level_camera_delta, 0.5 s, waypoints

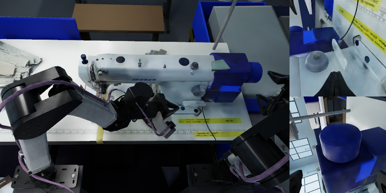R 423 560 392, -24 34 91, -2 93 -36, 88. L 132 645 348, 88 38 27, -35 92 -15, 0. Camera 758, 3 85 52, 100 -4 0

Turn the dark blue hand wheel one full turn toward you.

R502490489491501499502 L502489502504500494500
